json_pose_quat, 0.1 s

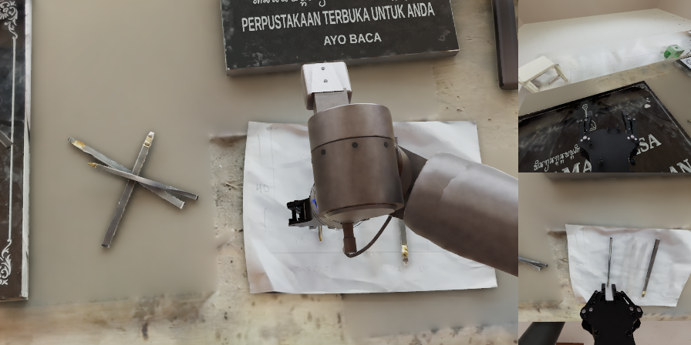R 269 -263 34, -1 1 -100, -1 -100 -1, 14. L 475 342 138, 80 -20 -57, -26 -96 -2, 70. Camera 150 -172 757, 24 -3 -97, -6 -100 1
{"right": {"position": [0.269, -0.263, 0.034], "rotation": [0.003, -1.000, 0.006, 0.005], "gripper": 0.014}, "left": {"position": [0.475, 0.342, 0.138], "rotation": [0.051, 0.876, -0.123, 0.463], "gripper": 0.070}}

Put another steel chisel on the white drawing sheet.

{"right": {"position": [0.281, -0.234, 0.060], "rotation": [0.004, -0.998, -0.066, 0.001], "gripper": 0.016}}
